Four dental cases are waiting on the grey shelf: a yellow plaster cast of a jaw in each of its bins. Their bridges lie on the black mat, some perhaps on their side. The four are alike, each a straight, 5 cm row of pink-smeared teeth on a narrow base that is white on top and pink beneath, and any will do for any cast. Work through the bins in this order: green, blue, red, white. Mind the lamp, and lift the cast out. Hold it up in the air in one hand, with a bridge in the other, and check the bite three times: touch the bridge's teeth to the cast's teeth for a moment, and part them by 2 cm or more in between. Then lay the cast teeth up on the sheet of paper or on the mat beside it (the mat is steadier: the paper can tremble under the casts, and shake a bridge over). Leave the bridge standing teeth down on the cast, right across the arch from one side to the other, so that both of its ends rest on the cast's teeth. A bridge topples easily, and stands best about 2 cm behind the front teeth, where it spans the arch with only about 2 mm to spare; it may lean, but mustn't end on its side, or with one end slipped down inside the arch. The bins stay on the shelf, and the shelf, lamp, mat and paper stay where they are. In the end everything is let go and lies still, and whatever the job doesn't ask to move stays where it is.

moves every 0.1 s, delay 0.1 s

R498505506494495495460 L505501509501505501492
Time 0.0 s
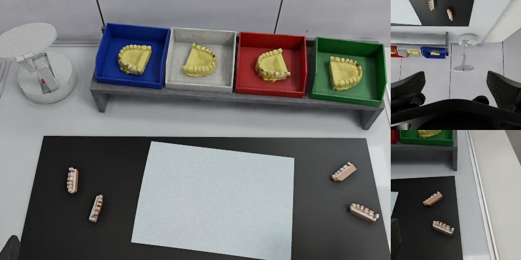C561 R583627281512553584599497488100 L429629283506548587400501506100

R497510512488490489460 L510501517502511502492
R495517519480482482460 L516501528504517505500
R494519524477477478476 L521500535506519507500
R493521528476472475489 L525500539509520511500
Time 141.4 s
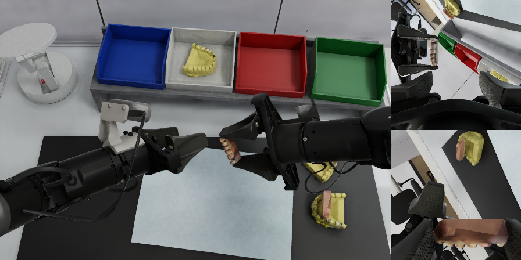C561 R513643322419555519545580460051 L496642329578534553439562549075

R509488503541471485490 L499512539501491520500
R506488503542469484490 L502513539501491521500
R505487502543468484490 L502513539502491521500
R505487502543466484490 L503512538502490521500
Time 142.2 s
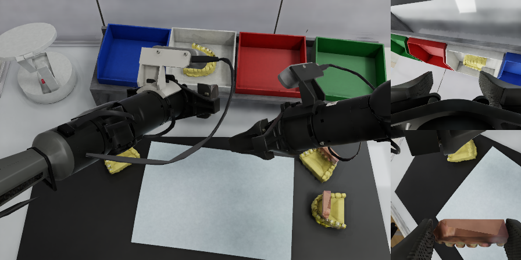C561 R516639323427566516558549564051 L500648356544558568410527535075

R501487501538465485490 L501507533502488517500
R501487501536467486490 L500506530502488516500
R502488501533469487490 L500505527502488515500
R502489501529473489490 L498504523502490513500
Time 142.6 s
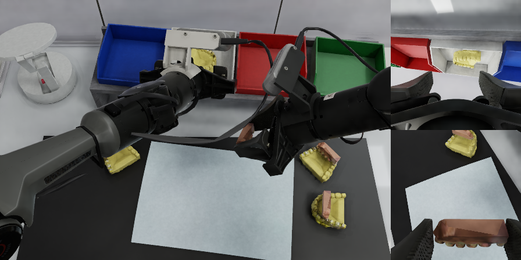C561 R517638323431571515533512594051 L502651366525563574403511523075

R502489501525476491490 L498502520502491512500
R501490501517484494490 L497501513502495508500
R500491501510491497490 L496499506501497505500
R499492501506496499490 L496499502501499503500
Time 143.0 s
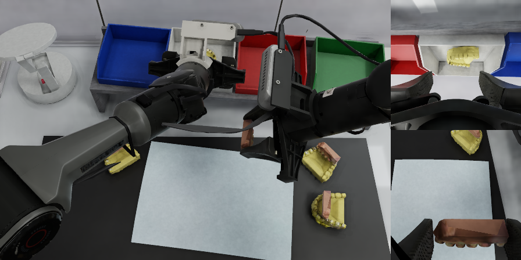C561 R517637322434573515513492599051 L502652370514564576401502517075

R499492502504498500490 L496498502
R499492502503499500490 L497498501
R499492502 L497498501
R499492502 L497498501
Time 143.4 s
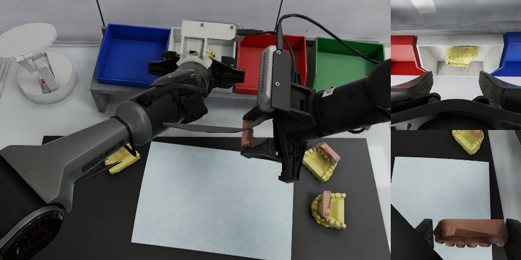C561 R517637322434573515512491599051 L502652370514564576401501516075

R500493502 L497498501
R499493502 L497498501
R500494501 L498498501
R500494501 L498499501
R500495501
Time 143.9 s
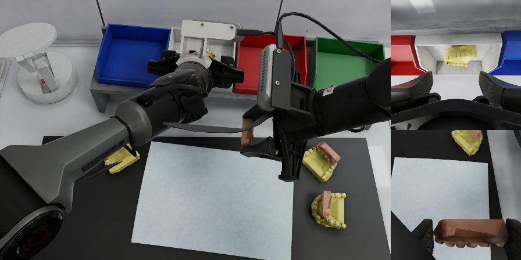C561 R517636322433573515512490599051 L501652371513563576401500516075

R500495501
R500495501
R500495501
R500495501
R500496501
R500497501
R500499500
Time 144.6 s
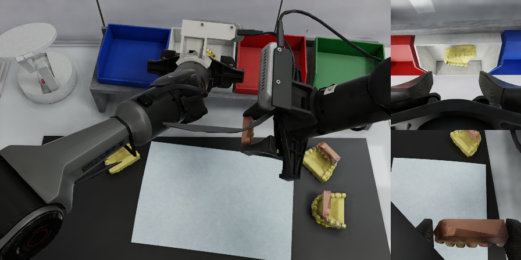C561 R517635323433573516511489599051 L501652371513563576401500517075

hold
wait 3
L501510510
L502521520
L502527525500501500500
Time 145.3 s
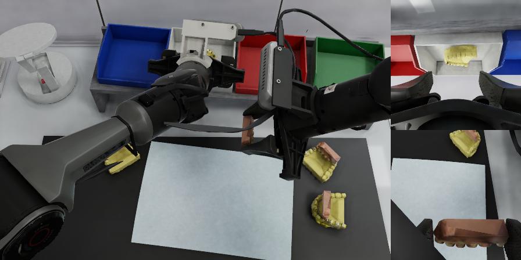C561 R517635323433573516511488599051 L502654373513563577401499517075

L502528525
L502521521
L503514516
L503507511501502498500
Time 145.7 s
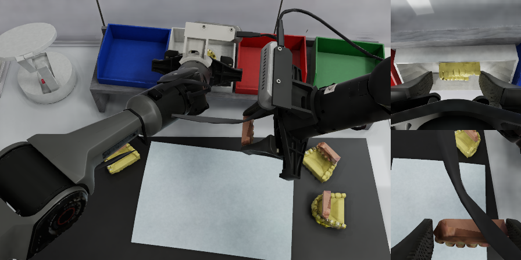C561 R517635323433573516511488599051 L502662379512564576401499516075

L503504507
L502502505501501499495
L501501503501501499495
L501500503
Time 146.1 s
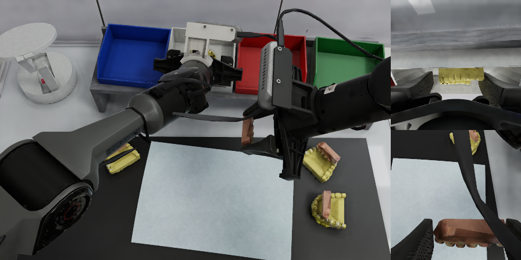C561 R517635323433573516511488599051 L503663381513563576402499518071

L500500502
hold
hold
L500501502500500499476
